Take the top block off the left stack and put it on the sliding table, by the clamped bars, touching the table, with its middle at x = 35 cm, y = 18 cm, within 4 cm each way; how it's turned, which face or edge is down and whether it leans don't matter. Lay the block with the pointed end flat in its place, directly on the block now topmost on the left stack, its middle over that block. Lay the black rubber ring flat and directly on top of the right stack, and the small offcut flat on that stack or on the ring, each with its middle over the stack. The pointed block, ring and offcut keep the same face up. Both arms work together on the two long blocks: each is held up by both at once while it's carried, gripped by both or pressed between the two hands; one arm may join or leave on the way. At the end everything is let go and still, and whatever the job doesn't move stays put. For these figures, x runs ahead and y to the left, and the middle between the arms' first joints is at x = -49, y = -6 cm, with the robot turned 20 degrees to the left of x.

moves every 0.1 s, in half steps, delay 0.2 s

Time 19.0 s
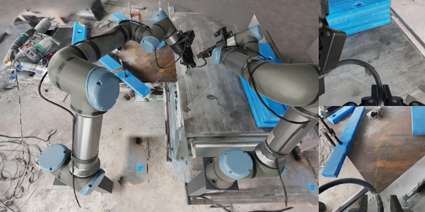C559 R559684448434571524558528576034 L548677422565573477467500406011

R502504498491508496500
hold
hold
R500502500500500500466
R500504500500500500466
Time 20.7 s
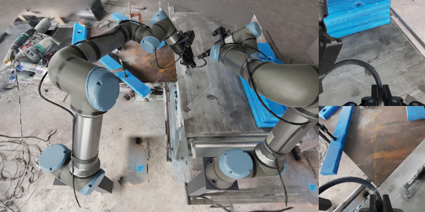C559 R559685448436574523562531572013 L548677422564573477467500406011

R500498500500500500489 L498498500500500500507
R500498500502500500489 L497490503
R500498500502500500489 L493482504
L481458508
L472440510
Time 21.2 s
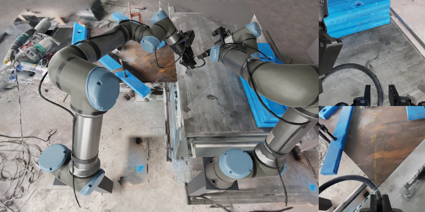C559 R559685448436574523562531572011 L548676423564573477467499406028

R508500498 L458432513500496502540
R515500495500502500490 L448438515500492502540
R541500489502506500490 L430456519499484504540
R556498484504510501490 L417472522499478506536
R585498477508516500490 L393492525496470511523
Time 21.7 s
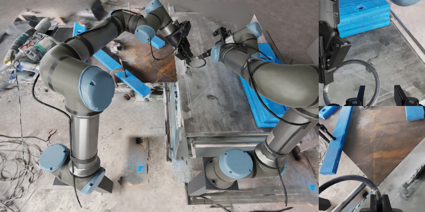C559 R563685447437574525564530571011 L537664426564574481472499404062

R600498472508518500490 L375500529497464513510
R627496464510524500490 L350506535495456513500
R643496461510526500490 L336508536497452515500
R652496457513528501490 L324508538495450515500
R654496456513528501490 L324508538496448517500
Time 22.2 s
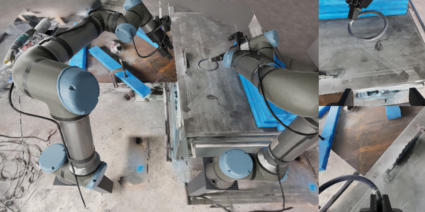C559 R589684440442571540575526561011 L506665433559580497503494400079

R656496456512528499490 L323508541496448517500
R656496456512528499490 L324508538496448517500
R656496456512528499490 L322508539495448515500
R656496454513528501490 L322508539495448515500
R656500456512528499490 L323512541495448515500
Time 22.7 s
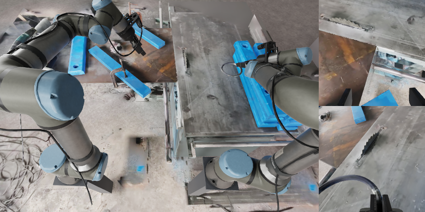C559 R621683431452567557585521548011 L470667441547587514539493408079

R656500456512528499490 L323514541495448513500
R656500456512528499490 L323522541493448508500
R656496456513528501490 L325528540493448506500
R658498455513528501490 L327538542492448500500
R658498455512528499490 L331544541489448498500
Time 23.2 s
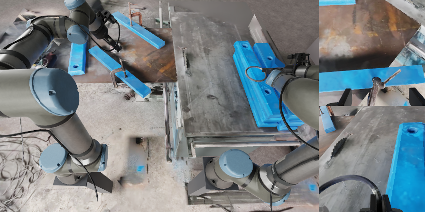C559 R659683420467560573594517528011 L427672451530592526576494435079

R647510462510526500490 L333552542490450492500
R636520466508526500490 L335556542490450490500
R617536475506522501490 L336562546492450483500
R606544477504520499490 L340568545492448481500
R593554484502516500490 L342572546493450479500
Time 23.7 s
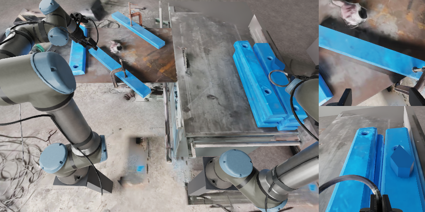C559 R688685412482555582598516511011 L393683459525592530593485466079

R589560485502516500490 L346572546493450477500
R575558488500514500490 L356568542493456479500
R563554490500514500490 L369564539494458481500
R542538495500510500490 L396564531495468485500
R530526496500506500490 L415568525495472487500
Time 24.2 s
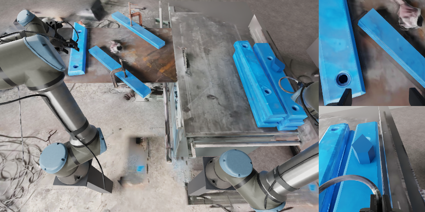C559 R707698409492554584599516499011 L358700470529589535595468505079

R512510497 L444576516496482491500
R506506499 L457584511499486494500
L479586507499494496500
L490582500
L498560500
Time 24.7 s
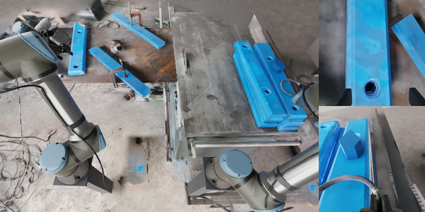C559 R709700409494554584599516498011 L347716473529588537591463516079

L500540498
L498518500
L500508498
hold
hold
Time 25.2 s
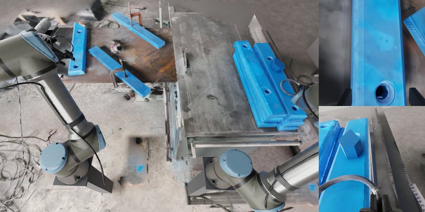C559 R709701409494554584599515497011 L347724473530588537591462517079

hold
R500506500 L498508500
R500510500 L498518500
R500524500 L498538500
R500532500 L500554498
R500532500 L502552500
R500522500 L506542501
R500510500 L521522502500498500500
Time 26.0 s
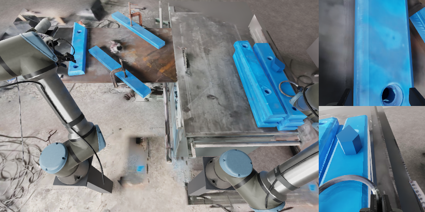C559 R709706409494554584599516497011 L347732473530588537591462517079

R500506500 L537512500
R500504498500500500515 L548502496500494500500
R500504498500500500515 L549498491500490500500
R500504498500500500515 L549498489500488500500
R500500500500500500505 L549498489500488500500
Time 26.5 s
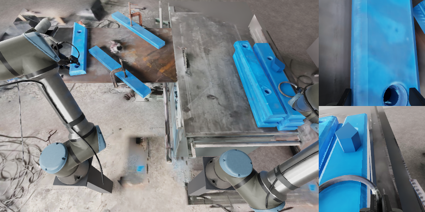C559 R709707409494554584599515498021 L354735473528588538590462520079

R500492498 L548498494500484500500
R501482494 L548498496500480500500
R501456485 L549498500500476500500
R502436479 L549496500500474500500
R499416476 L541496501500478500500
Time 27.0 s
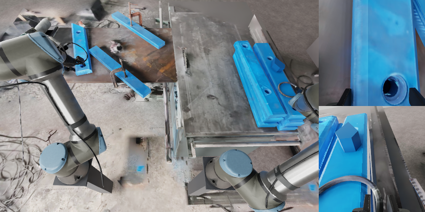C559 R709705408494554584599516497026 L363735471523588541587462532079

R496408474500500498500 L531496501500484500500
R486414481498502492537 L516490501500492500500
R475424489495502487537 L508482500
R453448502491504477536 L498462498
R441456511488504472522 L493448497
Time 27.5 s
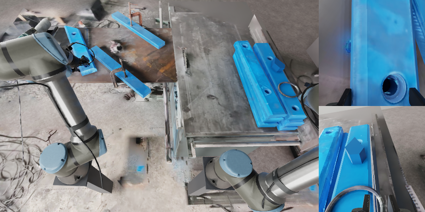C559 R707687403496556583599512496041 L369734471518588543583463542079

R415472525485506460509 L489442506503500503500
R399480534482508453500 L486450513501500506500
R386490541480510447500 L484466532503500514500
R388492543478510447500 L485474544502500518500
R392492540481508451500 L481488572504500528500
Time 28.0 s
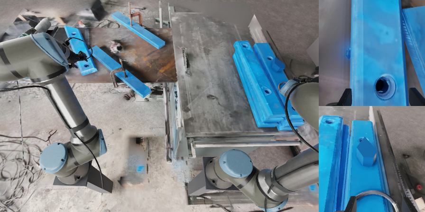C559 R686681409522564573597477491064 L366724474513589544584466542079

R394492539482508453500 L474494588503500534500
R395492537482508453500 L470498607505500542500
R398492539482508453500 L467498614506500546500
R396492539482508453500 L467500622506500548500
R394492539481510451500 L467500622506502548500
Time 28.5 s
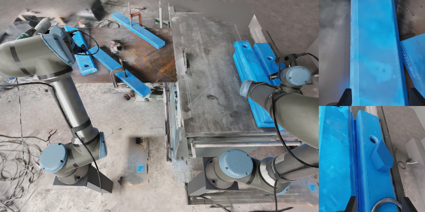C559 R663680418551561561581441492064 L360722495487587547591491541079

R388494541479510449500 L467498620506502546500
R384494542478510447500 L467498620504500546500
R396508541480508453500 L468498615506500546500
R412516539485508458500 L473498610505500544500
R442536533487506470500 L476500589504500536500
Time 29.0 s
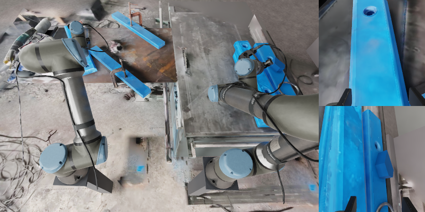C559 R641680426574547549554416498064 L352722520460576550589519541079

R457546528491504475500 L482500576502500528500
R480564523493502485500 L488502548502500518500
R492576520496502489500 L495502532501500512500
R508580517 L499500513501500506500
R515578511 L501500506
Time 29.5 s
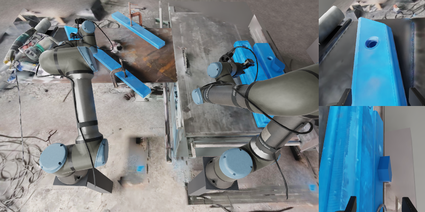C559 R632692432583536543538408503064 L348721535445565552583536542079

R514556507
R509540504
R505516503
R502508502
hold
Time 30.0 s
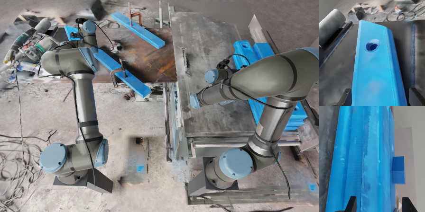C559 R635704434584535542537407503064 L348721535444564553583537542079

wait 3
L500508500
L502516498
L503536493498498498500
L503552487496496499500
L501556487495496497500
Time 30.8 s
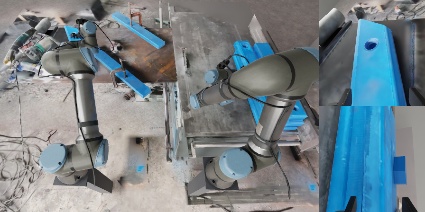C559 R635704434584535542537407503064 L348724535444565552583537542079

L499550488
L489530488
L478518482
L471506471
L472496463
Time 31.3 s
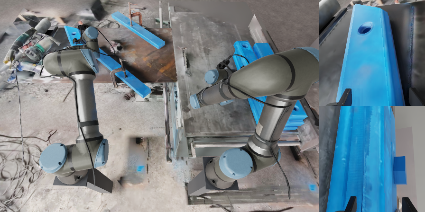C559 R635704434584535542537407503064 L347734532445567550583537542079

L470494455
L471492453498500500500
L471492453498502500500
L471492453500504500500
L472494455
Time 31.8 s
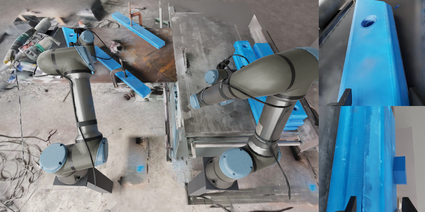C559 R635704434584535542537407503064 L343734522445567549583538541079

L472494455502504502500
L472494455500506502500
L469494453500506500500
L474494465500504500500
L480494474
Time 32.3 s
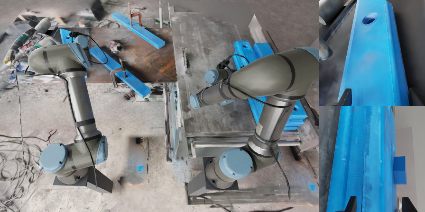C559 R635704434584535542537407503064 L337734511447567552585537537079

L490486490
L495478495
L500456502
L503440505502502500500
L505438505501502496500
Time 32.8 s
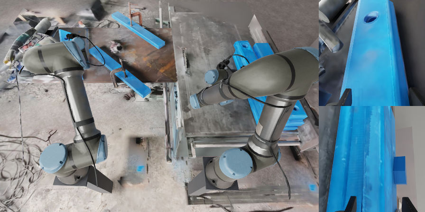C559 R635704434584535542537407503064 L335732509447567552585538537079

L503450503500502490500
L493468497498498480500
L487478497496498474500
L478488494496498462500
L476492493494500452500
